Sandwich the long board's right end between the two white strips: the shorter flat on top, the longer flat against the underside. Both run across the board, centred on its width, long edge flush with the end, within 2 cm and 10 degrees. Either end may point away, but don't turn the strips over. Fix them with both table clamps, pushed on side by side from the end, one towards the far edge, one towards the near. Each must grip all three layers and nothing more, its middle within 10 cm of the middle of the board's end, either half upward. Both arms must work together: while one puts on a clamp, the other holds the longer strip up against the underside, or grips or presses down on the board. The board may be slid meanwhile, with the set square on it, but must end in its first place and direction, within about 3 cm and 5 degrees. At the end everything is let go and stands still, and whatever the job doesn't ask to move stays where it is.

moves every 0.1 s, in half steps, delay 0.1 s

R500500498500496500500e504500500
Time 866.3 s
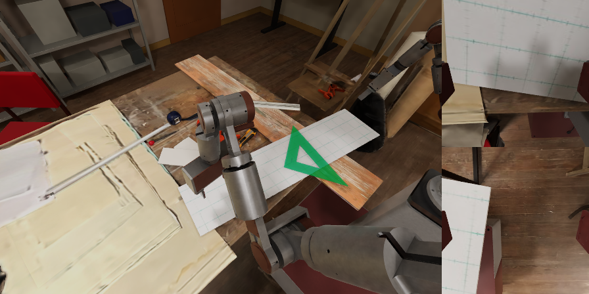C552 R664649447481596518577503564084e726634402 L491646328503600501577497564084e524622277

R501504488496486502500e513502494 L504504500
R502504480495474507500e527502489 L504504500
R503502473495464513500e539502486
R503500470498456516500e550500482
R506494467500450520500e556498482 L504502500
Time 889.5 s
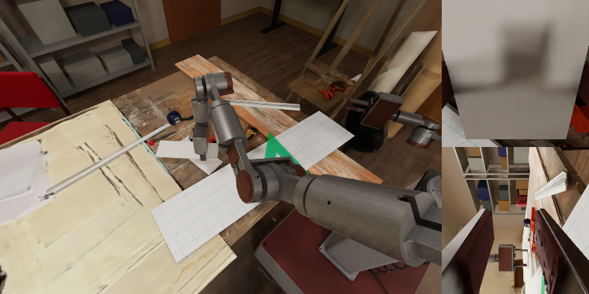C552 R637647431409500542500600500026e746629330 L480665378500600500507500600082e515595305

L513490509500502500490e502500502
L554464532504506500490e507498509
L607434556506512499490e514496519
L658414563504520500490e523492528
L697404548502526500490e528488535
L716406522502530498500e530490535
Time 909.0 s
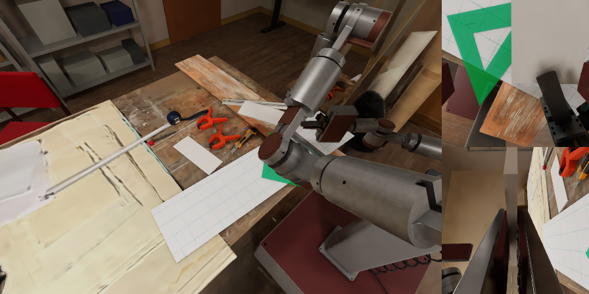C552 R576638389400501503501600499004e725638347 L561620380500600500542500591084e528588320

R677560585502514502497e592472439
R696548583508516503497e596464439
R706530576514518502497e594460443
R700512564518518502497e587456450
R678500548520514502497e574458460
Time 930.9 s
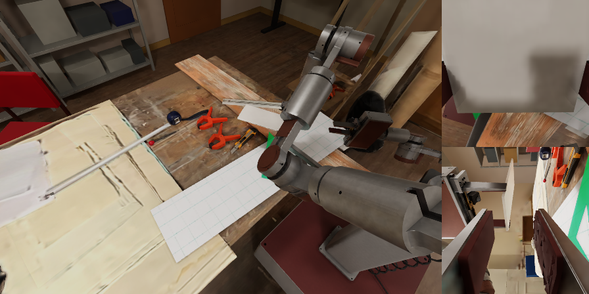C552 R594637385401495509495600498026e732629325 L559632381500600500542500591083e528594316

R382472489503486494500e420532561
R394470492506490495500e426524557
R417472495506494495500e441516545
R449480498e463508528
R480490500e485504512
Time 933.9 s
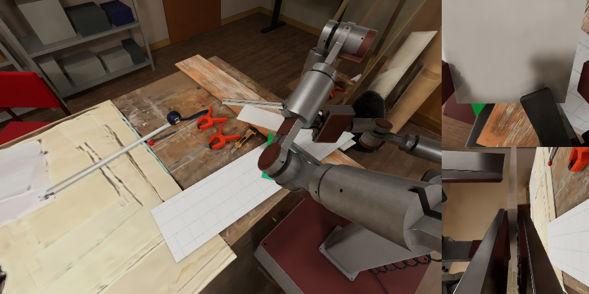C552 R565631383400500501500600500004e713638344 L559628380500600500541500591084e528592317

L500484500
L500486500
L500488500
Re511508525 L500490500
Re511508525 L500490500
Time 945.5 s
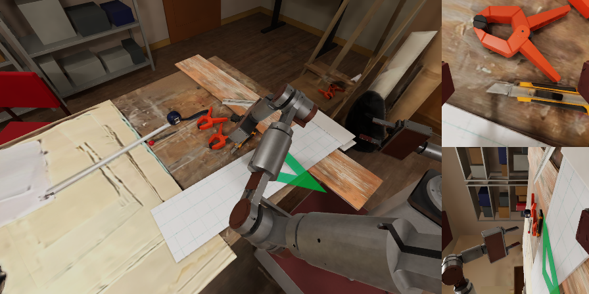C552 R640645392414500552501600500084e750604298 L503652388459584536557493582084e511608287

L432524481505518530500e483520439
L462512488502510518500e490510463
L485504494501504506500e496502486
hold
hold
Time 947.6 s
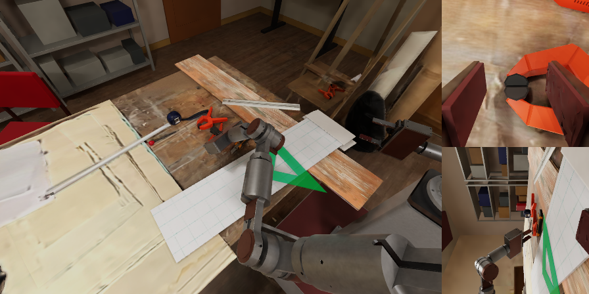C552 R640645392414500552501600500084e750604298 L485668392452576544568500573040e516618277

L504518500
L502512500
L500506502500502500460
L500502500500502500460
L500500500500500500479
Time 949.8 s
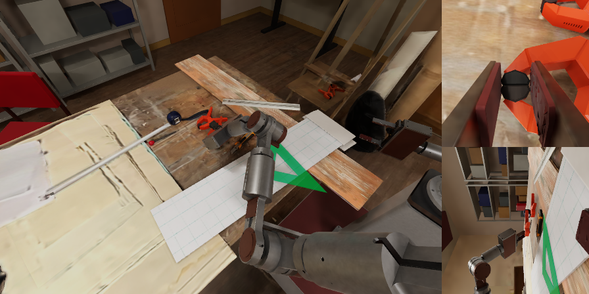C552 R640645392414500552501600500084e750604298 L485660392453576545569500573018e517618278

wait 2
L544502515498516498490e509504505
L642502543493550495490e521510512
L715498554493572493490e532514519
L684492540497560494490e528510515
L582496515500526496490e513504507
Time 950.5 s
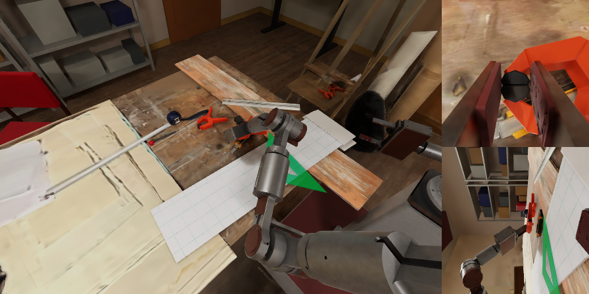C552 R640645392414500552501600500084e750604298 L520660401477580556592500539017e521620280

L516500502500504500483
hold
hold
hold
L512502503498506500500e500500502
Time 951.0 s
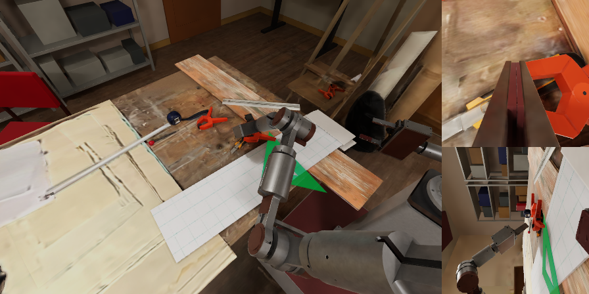C552 R640645392414500552501600500084e750604298 L522659401478579557593500537000e522620281

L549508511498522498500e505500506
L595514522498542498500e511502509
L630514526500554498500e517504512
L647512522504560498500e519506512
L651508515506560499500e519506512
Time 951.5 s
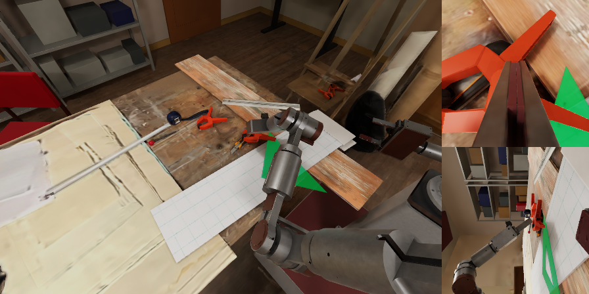C552 R640645392414500552501600500084e750604298 L547662406501580560600500498000e525621283

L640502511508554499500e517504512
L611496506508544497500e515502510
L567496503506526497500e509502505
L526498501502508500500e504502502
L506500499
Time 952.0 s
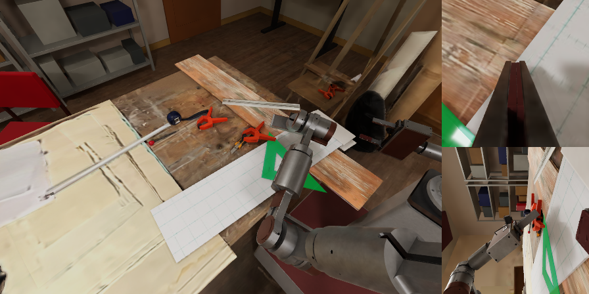C552 R640645392414500552501600500084e750604298 L571662407521577561594501466000e528622285

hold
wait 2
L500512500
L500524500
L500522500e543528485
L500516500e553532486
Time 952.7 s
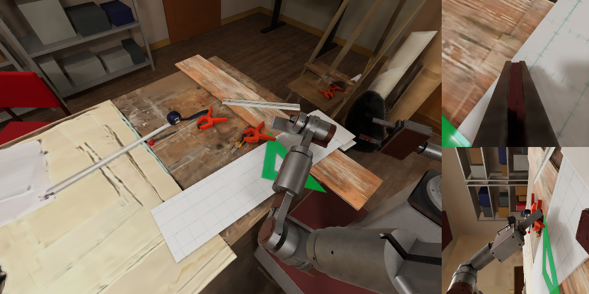C552 R640645392414500552501600500084e750604298 L570665408521577561594502466000e530623285

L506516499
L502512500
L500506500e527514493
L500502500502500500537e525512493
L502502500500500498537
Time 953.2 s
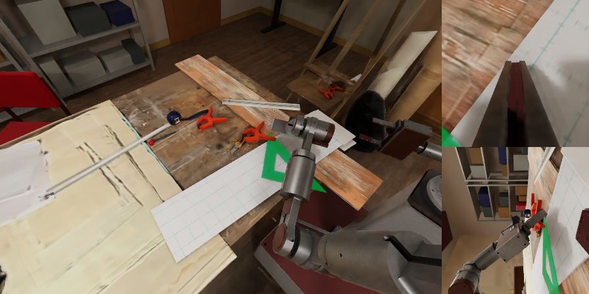C552 R640645392414500552501600500084e750604298 L571668407521577561594501466025e538627283

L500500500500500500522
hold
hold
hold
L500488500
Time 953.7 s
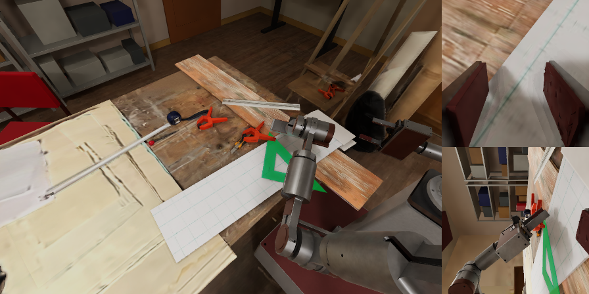C552 R640645392414500552501600500084e750604298 L571668408521576561594501466037e539628283

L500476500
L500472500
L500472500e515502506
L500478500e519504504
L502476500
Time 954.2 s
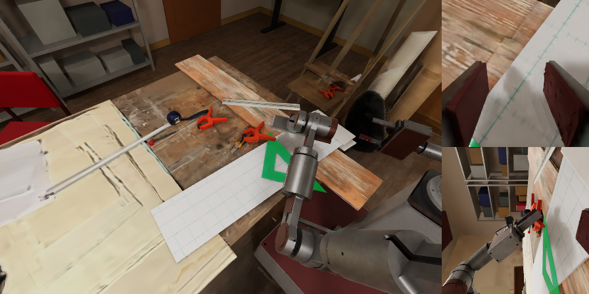C552 R640645392414500552501600500084e750604298 L571662407521577561594501466037e539627284

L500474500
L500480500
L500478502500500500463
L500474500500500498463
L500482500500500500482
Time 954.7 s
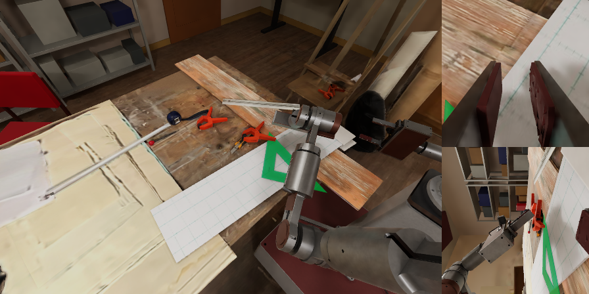C552 R640645392414500552501600500084e750604298 L571656407521577561594501466000e539627285

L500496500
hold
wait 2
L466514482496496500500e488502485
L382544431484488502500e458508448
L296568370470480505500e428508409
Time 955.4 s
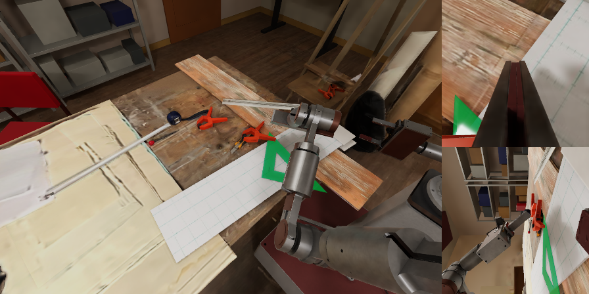C552 R640645392414500552501600500084e750604298 L560659401519580558595500470000e535626280

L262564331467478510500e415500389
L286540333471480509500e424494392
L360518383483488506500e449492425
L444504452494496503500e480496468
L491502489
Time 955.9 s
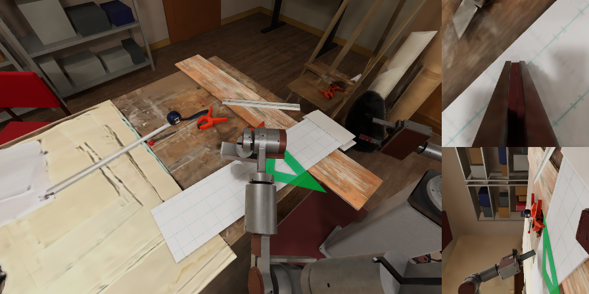C552 R640645392414500552501600500084e750604298 L517668369506590542599501483000e521626261

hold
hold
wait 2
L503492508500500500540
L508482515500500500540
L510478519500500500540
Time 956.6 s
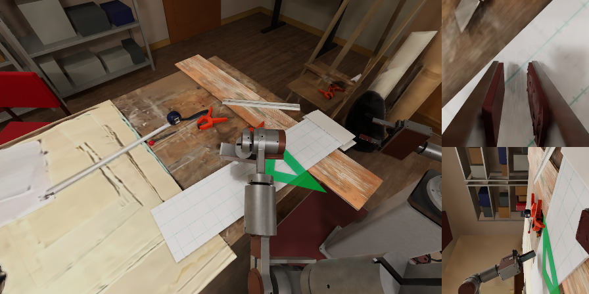C552 R640645392414500552501600500084e750604298 L518667370507591542599501483038e521626261

L508480519500500500540
L506486513500500500534
L503494506500500500513
hold
hold
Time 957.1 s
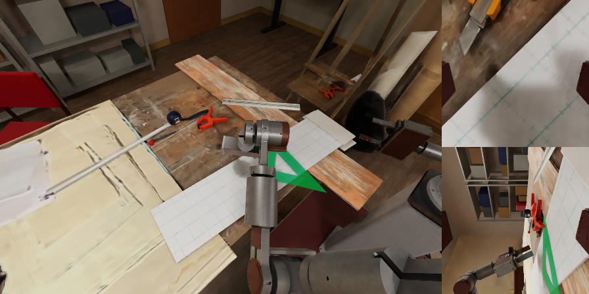C552 R640645392414500552501600500084e750604298 L519664373507590542599501483083e520624266

hold
L505500509502504498500e499498506
L522500538506516495500e494490521
L540494572513532490500e488480540
L551484595521540488500e484472552
L552474607526538485500e482466558
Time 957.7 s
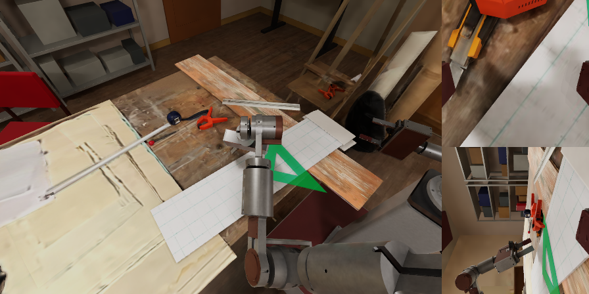C552 R640645392414500552501600500084e750604298 L527663386521586547593497463083e518621272

L546464610528534485500e485462560
L535458601529528489500e486462556
L523460582525520491500e489468544
L512472549515510494500e493480527
L504486520506502497500e497492510
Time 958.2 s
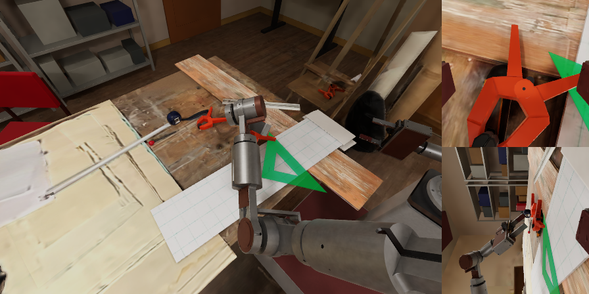C552 R640645392414500552501600500084e750604298 L535654408540571557582500442083e515614284

L502496504
hold
hold
hold
L505510508500500500460
L510518513500500500460
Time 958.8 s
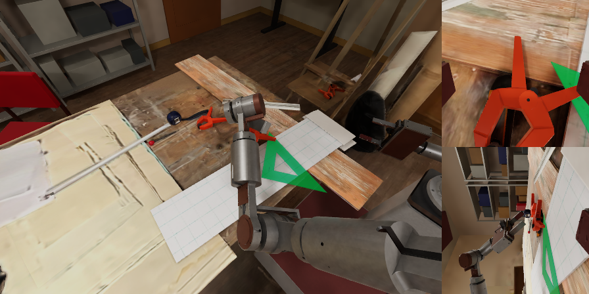C552 R640645392414500552501600500084e750604298 L535655409541571558582500442065e516613285

L513520513500498500472
L513522513500498500489
L513524513500498500495
L511518513
L511518513
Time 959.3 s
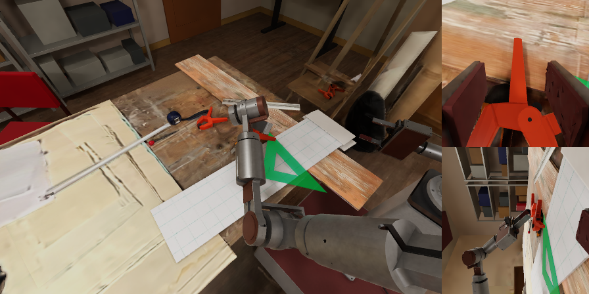C552 R640645392414500552501600500084e750604298 L538660412540571558583500444038e519614287

L511518513
L510518513
L507516511
L507514511
L507512509
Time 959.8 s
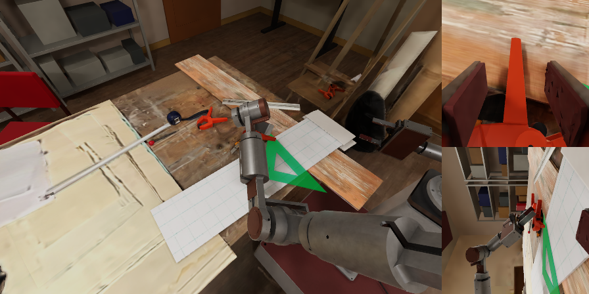C552 R640645392414500552501600500084e750604298 L541665415540571558583500444038e522614290

L507512509
L507510509
L505508508
L505508508
L505508506
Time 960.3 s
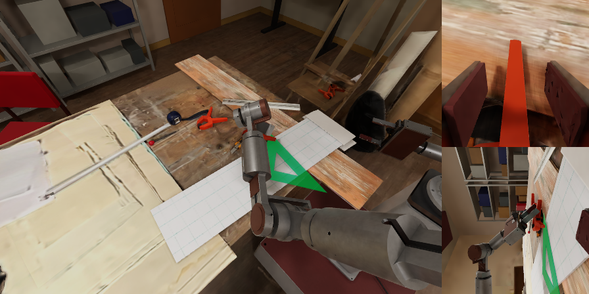C552 R640645392414500552501600500084e750604298 L543668417540571558583500444038e524614292

L502502504
L502502504
L503504506
L502504504
L502502502500500500462
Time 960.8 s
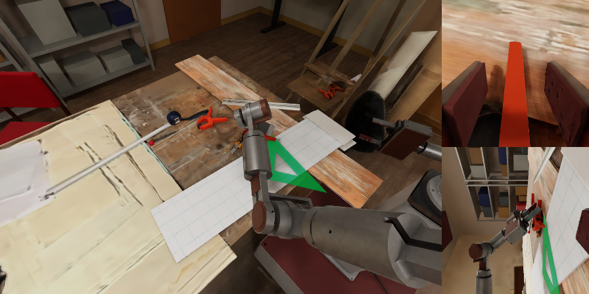C552 R640645392414500552501600500084e750604298 L543669418540571558583500444038e524614293

L500500500500500500462
L500500500500500500481
L500500500500500500488
L498500500500500500488
L500500500500500500488
L500494500
L500488500
L500484500
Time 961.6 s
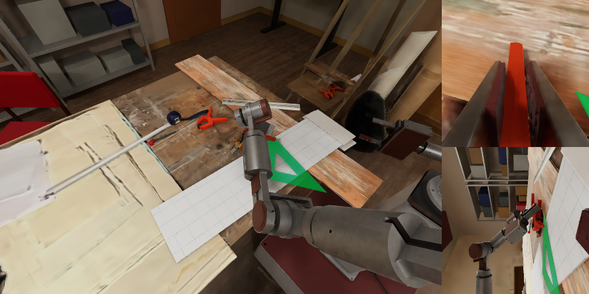C552 R640645392414500552501600500084e750604298 L544668419540571558582500443013e524614293

L500482500
L500490500
hold
hold
hold
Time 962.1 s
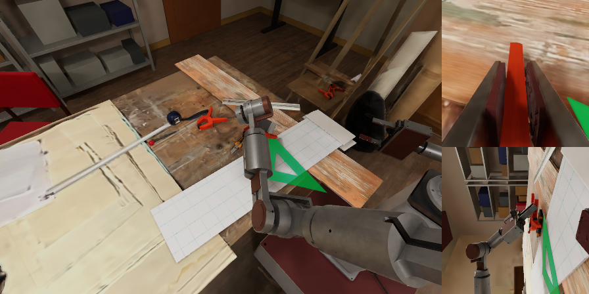C552 R640645392414500552501600500084e750604298 L544665419540571558582500443013e524614293

L510498499500504500490
L524500495500508500490
L528500495500508500490
L530500497500508500490
L530498497500508500490
L528498497500506500490
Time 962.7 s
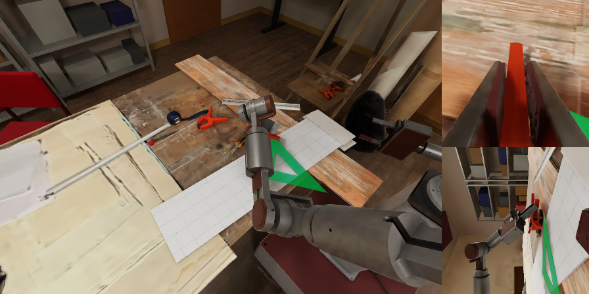C552 R640645392414500552501600500084e750604298 L550665418543571555579500438013e525613294

L528500495500508500490
L528500495500508500490
L528500495500508500490
L530500497502508500490
L530500497500508500490
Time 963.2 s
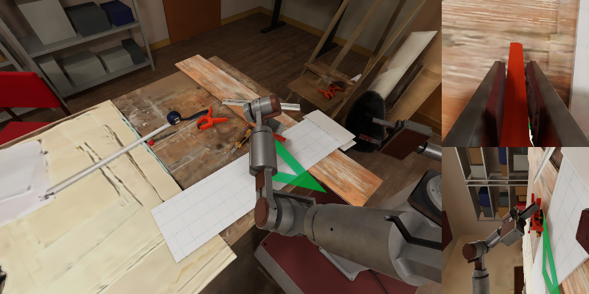C552 R640645392414500552501600500084e750604298 L557665416547571552574501433013e526614295

L528500495500508500490e494494505
L528498495500508500490e492494503
L526500495500508500490
L528500497500508500490
L528500497500508500490
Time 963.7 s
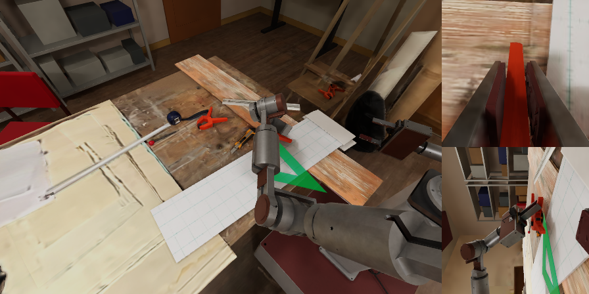C552 R640645392414500552501600500084e750604298 L564665415551571549569500427012e526613296

L530500495500508500490
L528498495500506500490
L528498497500506500490
L530500497500508500490e495492509
L530500495500508500490e493490509
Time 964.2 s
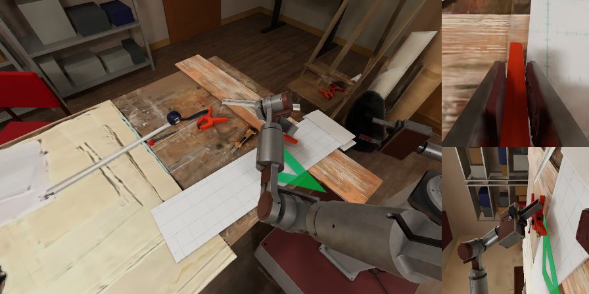C552 R640645392414500552501600500084e750604298 L574665414555571544563500422012e528613298

L528498497502508500490
L526500497500508500490
L528500497500508500490
L530498497500508500490
L528500495500508500490
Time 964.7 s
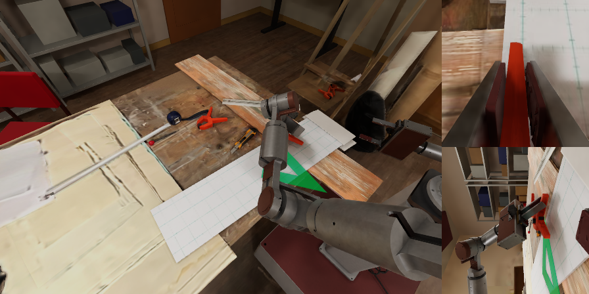C552 R640645392414500552501600500084e750604298 L580665413557571541557500418012e529611300

L528500495500508500490
L528500495500508500490
L526500495500506500490
L522500498500506498490
L518500498
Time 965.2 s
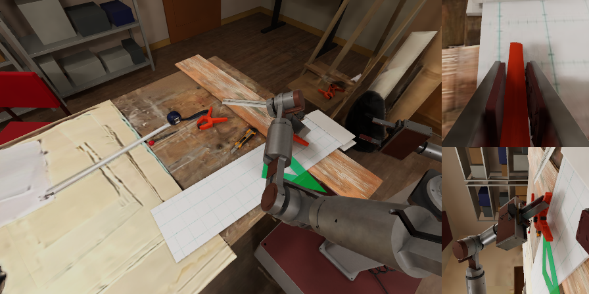C552 R640645392414500552501600500084e750604298 L586666412560571537552500415012e531611302

L518502496
L516502498500502500490
L516504498
L514502498
L512502499
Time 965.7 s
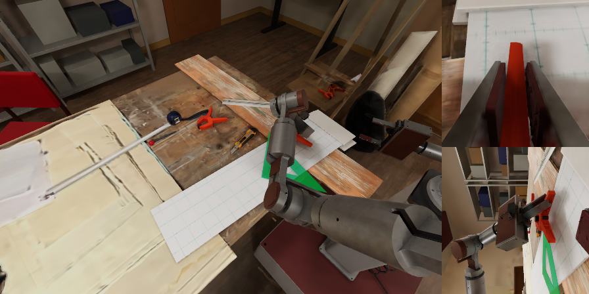C552 R640645392414500552501600500084e750604298 L589666411560571536551500414012e532612303

L510502499
L510502499
L510502499
L508502499
L508500499
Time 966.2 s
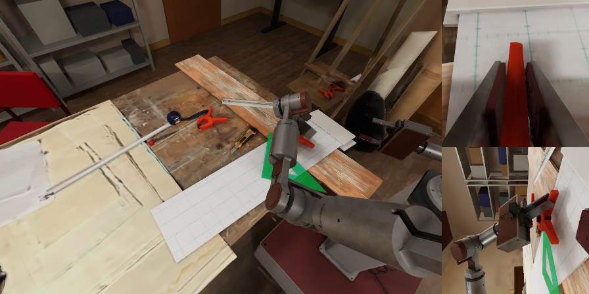C552 R640645392414500552501600500084e750604298 L592667411560571536551500414012e534612302

L506500499
L506502499
L506502499
L506500499
L506500499
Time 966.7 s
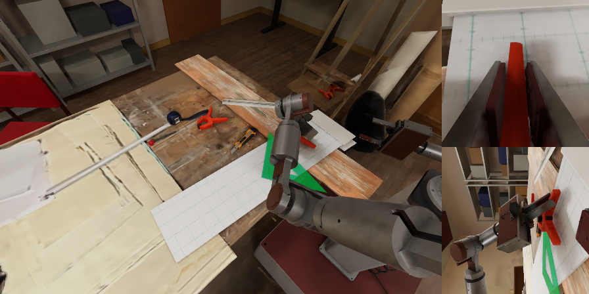C552 R640645392414500552501600500084e750604298 L593667410560571536551500414012e534613302

L504500500
L504500500
L506500499e512506499
L506502499e512508499
L506502499
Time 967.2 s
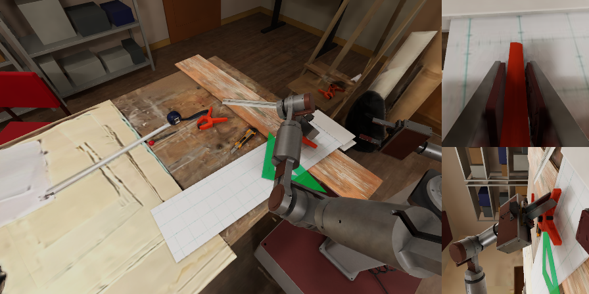C552 R640645392414500552501600500084e750604298 L595667410560571536551500414012e535614302

L504500500
L504500500
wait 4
L500506502
L500512500
L502512500
